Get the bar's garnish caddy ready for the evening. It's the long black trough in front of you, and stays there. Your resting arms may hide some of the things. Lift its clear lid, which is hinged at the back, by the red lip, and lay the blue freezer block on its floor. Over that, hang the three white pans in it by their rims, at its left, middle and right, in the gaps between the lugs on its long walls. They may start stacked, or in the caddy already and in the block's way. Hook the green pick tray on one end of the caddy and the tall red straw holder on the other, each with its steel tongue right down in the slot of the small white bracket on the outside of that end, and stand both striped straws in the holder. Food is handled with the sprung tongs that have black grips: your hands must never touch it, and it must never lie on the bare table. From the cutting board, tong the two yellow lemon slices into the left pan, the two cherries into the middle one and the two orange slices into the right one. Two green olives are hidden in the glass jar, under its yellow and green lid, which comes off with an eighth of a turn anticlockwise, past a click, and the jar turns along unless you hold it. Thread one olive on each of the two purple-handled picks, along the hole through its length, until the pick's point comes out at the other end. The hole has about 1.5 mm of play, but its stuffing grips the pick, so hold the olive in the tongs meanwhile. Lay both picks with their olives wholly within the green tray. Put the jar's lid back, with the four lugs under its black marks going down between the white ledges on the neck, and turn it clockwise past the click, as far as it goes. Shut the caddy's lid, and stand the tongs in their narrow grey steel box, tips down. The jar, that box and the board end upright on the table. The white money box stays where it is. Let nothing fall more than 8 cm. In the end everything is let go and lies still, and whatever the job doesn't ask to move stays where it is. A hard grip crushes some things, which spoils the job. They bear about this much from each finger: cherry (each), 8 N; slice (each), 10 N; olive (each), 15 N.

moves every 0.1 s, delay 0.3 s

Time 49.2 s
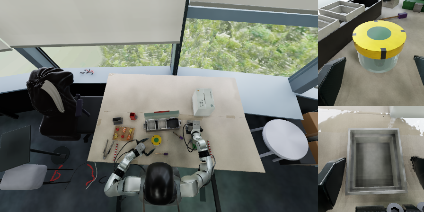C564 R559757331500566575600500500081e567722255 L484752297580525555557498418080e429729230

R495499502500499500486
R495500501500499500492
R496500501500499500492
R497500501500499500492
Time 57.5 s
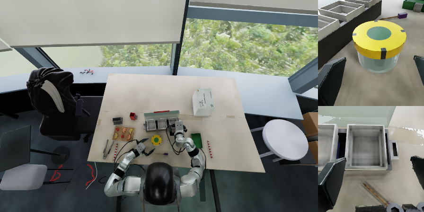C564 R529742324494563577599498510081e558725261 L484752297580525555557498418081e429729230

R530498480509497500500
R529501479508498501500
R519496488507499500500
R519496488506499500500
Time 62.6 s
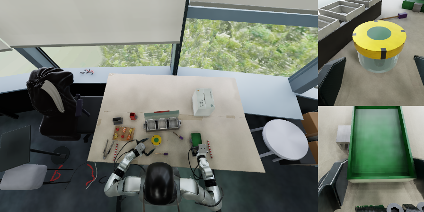C564 R565760295496559581600501504068e570720216 L484752297580525555557498418081e429729230

R499486502
R496486509
R491479517
R485479528501498501490
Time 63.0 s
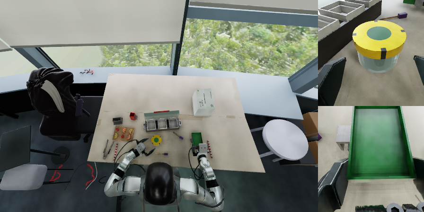C564 R565755295497559580600500504068e572718217 L484752297580525555557498418081e429729230

R482487532
R482495532
R483499531498500501490
R482500531
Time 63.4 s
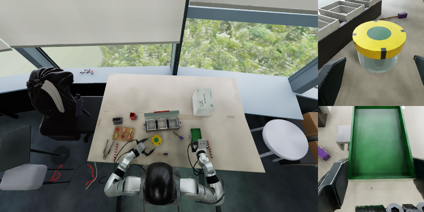C564 R562749303496557582600499506068e573719224 L484752297580525555557498418081e429729230

R483500531498499501490
R489501519
R492502516
R492500517
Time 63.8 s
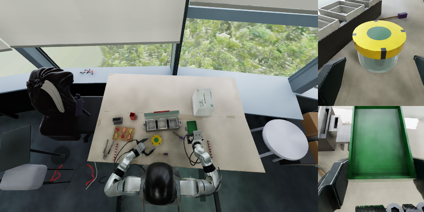C564 R555746315495557582600499507068e573722238 L484752297580525555557498418081e429729230

R490497521
R493498518
R495497515
R497496510
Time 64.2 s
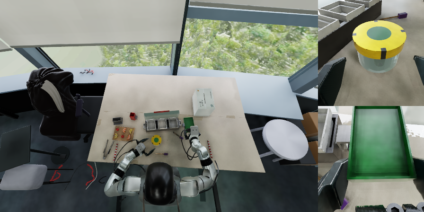C564 R552747322493559580600500508068e570723247 L484752297580525555557498418081e429729230

R499498508
R498500508
R497500509
R496499510503499501490
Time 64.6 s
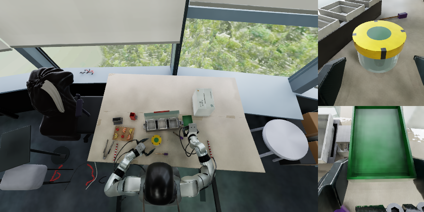C564 R550748325494560580600500508068e568723251 L484752297580525555557498418081e429729230

R496499510
R497497508
R498495506
R498495505
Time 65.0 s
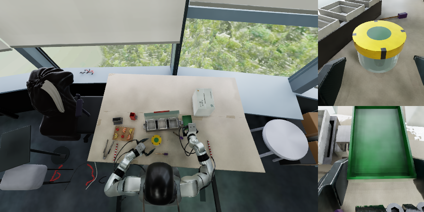C564 R550751327494561579600500508068e567724252 L484752297580525555557498418081e429729230

R498495505
R499495504
R499494504
R499495503
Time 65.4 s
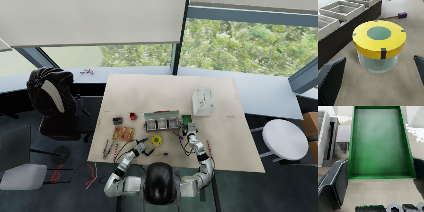C564 R549751328494560580600500508068e567724252 L484752297580525555557498418081e429729230

R499496503
R500497502
R500497501
hold
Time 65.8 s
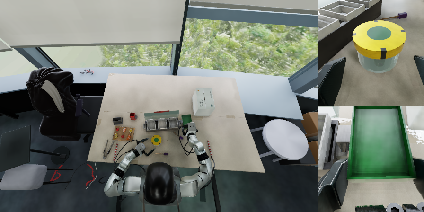C564 R549750328494559580600500508068e567724253 L484752297580525555557498418081e429729230

hold
R500500500500499501490
R500502499499498502490
R501503499
R503505499
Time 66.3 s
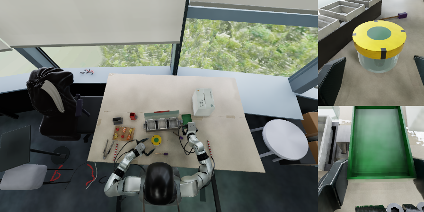C564 R549750329493559581600500508068e567724253 L484752297580525555557498418081e429729230

R503504499
R503504499
R502504499
R502504499
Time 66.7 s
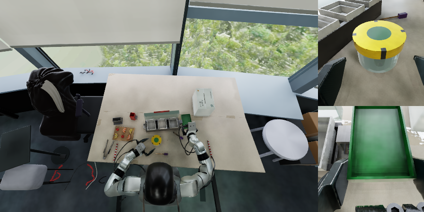C564 R549750329491558581599502510068e567724253 L484752297580525555557498418081e429729230

R502505498
R502505498
R501506499
R501505500
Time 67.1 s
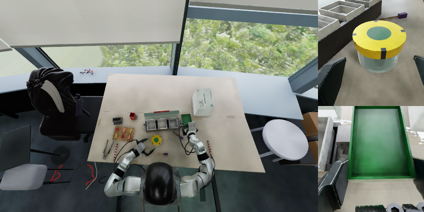C564 R549750329491558581599502510068e567724252 L484752297580525555557498418081e429729230

R501505500
R499506499
R499507499
R500508499
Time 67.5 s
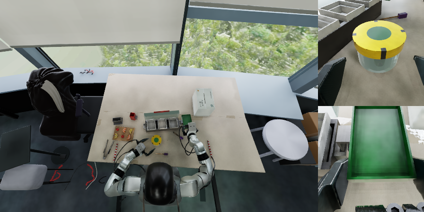C564 R550751329491559580600502510068e567724252 L484752297580525555557498418081e429729230

R500509500
R500511500
R499511500
R499510500
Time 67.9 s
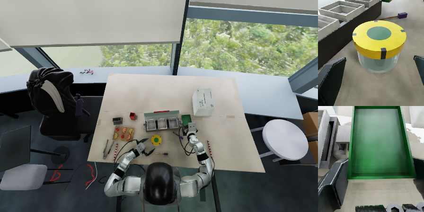C564 R549753329491558581599502510068e567724252 L484752297580525555557498418081e429729230

R499507500
R499504500
R499502499
R499502499
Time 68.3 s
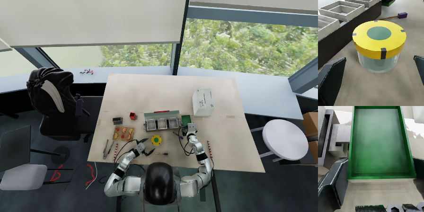C564 R549756329491559580600502510068e566725252 L484752297580525555557498418081e429729230

R499502499
R499502499
R499502499
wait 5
R500501499500500500514
R500501499500500500511
R500500500500500500508
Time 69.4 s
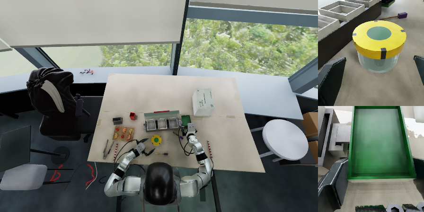C564 R549756329491559581600502510068e566726252 L484752297580525555557498418081e429729230

R500497502
R500497502
R500498502
R502491494 L503499502
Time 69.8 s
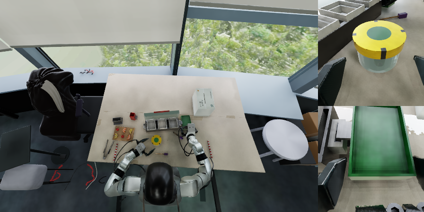C564 R549757328491559580600502510079e566726251 L484752297580525555557498418081e429729230

R503484487 L505497504
R502480481 L505498503
R501479480 L503499500
R495480479500497501500
R489482478500494501500
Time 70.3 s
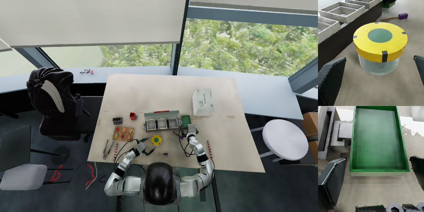C564 R550754326492559580600501510079e567725249 L485751298580525555557499418081e429729231

R476488479501488501500
R467493481501483501500
R476497488501488501500
R475501487500487500500
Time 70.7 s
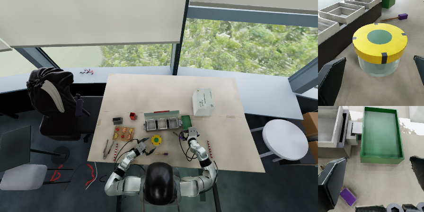C564 R547748319488558580599501515079e570723245 L485751298580525555557499418081e429729231

R470502484500484500500
R477502487500487500500
R476501487500487500500
R471501485500485500500
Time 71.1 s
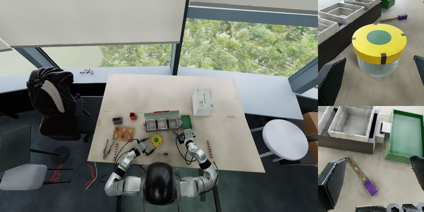C564 R537746314473557578595502531079e571723244 L486751298580525555557498418081e429729231

R477501488500488500500
R475501487501487500500
R470501485501484500500
R476500488501487500500
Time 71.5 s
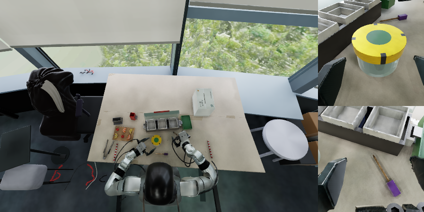C564 R527745310459555573588503547079e571723244 L486751298580525555557498418081e429729231

R474501487500487500500
R469501484500484501500
R475502487500488500500
R478503487500488500500
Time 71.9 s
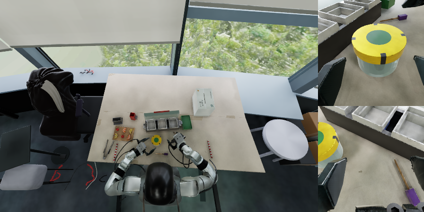C564 R519745307448554566579501561079e570723246 L486751298580525555557498418081e429729231

R477502488500488500500
R475501488500487500500
R484502491499492501500
R488503491499493500500
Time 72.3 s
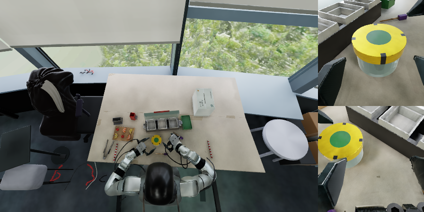C564 R510744303438553558569501573079e569723249 L486751298580525555557498418081e429729231

R488503492499494500500
R487501493500494500500
R489502493499494500500
R491502494499495500500
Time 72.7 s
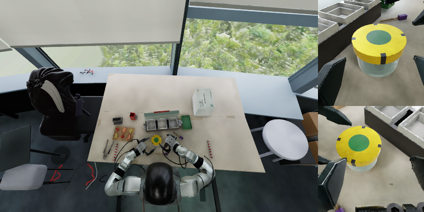C564 R504744300432553551561501580079e568723252 L486751298580525555557498418081e429729231

R491502494499495500500
R492502495500496500500
R492502496500496500500
R494502497
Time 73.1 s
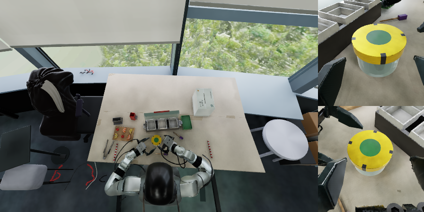C564 R500744299428552547555501584079e567724253 L486751298580525555557498418081e429729231

R497502498
R499502499
hold
R500502499
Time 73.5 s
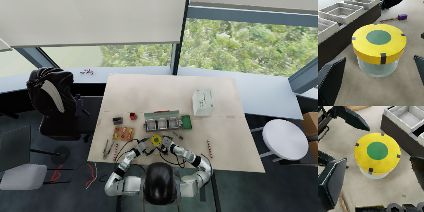C564 R497744298427552544551500586079e566724255 L486751298580525555557498418081e429729231

R500502499
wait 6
R500501502 L502501501
R501502503 L503502503
R497505505 L507506506
R492507507 L509510508
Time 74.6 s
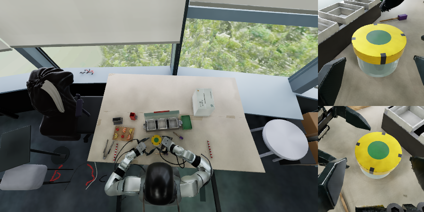C564 R497744297427552544551501586079e565724254 L486751298580525555557498418081e430730232

R488511508 L511514510
R487512509 L512516510
R489511508 L511516509
R491510507 L509513507
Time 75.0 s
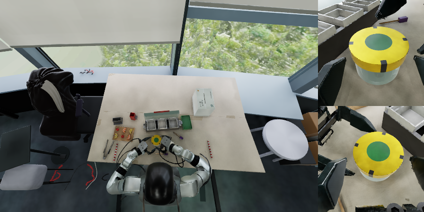C564 R495747299426552543551502586079e564725255 L489752300580523555557498418081e432732234

R494507505 L506509506
R496504504 L505506504
R498501502 L503503503
R498499502 L502501502
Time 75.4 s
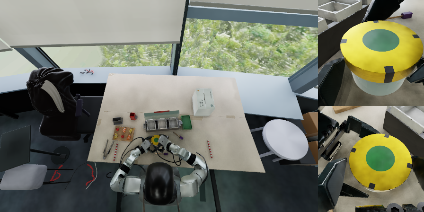C564 R492751301426552543552501586079e560727257 L493757302580525555557497418081e435735237

R498498501501499500483 L501499502501501501475
R498498501501499500483 L501499502501501501475
R499498501500500500490 L500499501501501501486
R500499501500500500490 L501499501501501500488
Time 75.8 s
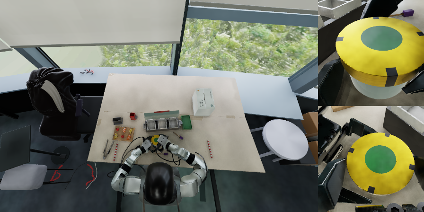C564 R491752302427552543552501586076e560728258 L494758303580525555557497418075e436736238

R500499500500500500490 L500499501501500500488
R499499500 L501499501501500500488
R499499500500492500490
R499499499500485500490
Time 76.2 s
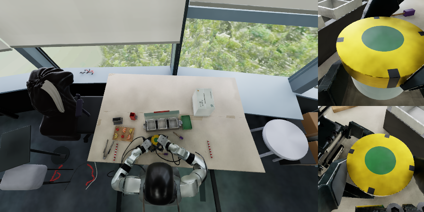C564 R491752302427552543551501586073e559727258 L494758303580525555557498418068e436736238

R499499499501480501490
R499499498501479501490
R499499498500479501490
R499499498500479500490
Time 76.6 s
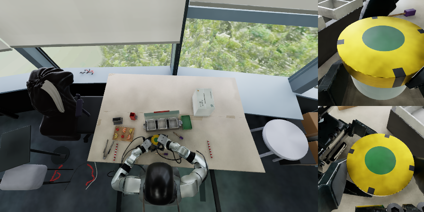C564 R491752302423553535542501591073e560725260 L494758303579525555557498418068e436736238

R499499498500479501490
R499499497501478501490
R499499498501478501490
R499499498500478501490
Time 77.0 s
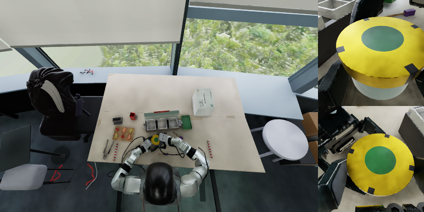C564 R491752302416553514518502598073e561721264 L494758303580525555557498418068e436736238

R500499497500478501490
R500500498500479501490
R500500497500478501490
R501500498500478501490
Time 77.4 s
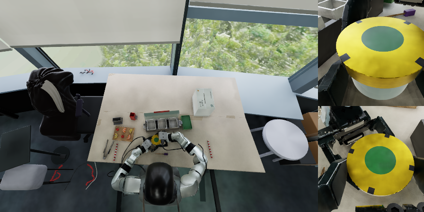C564 R491752301415553492492501600073e557719269 L494758303580525555557498418068e436736238

R501500498501486501490
R501500499501494501490
R500495498
R500491499
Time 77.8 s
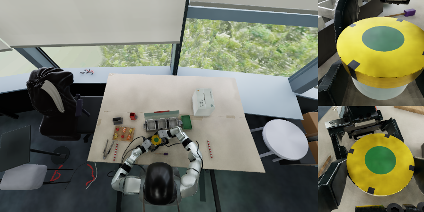C564 R491752301420552472468502595073e550718273 L494758303579525555557498418068e436736238

R499488499
R498489500
R498489500
R498487500
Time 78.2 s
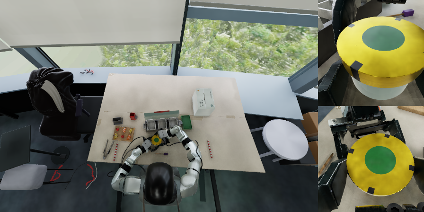C564 R491751301421553469465501594073e549717274 L494758303580525554557498418068e436736238

R498485500
R498486500
R498489501
R500492503
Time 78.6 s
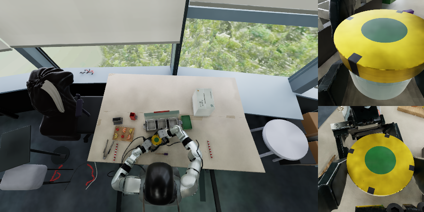C564 R492749301421553469464502593073e550716274 L494758303580525555557499418068e436736238

R500494503
R500495503
R500495503
R500495503
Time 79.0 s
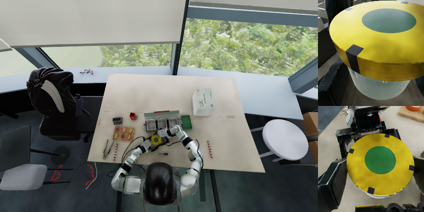C564 R491747300421553468463502593073e550715275 L494758303580525555557499418068e436736238

R500496502
R500497501
hold
hold
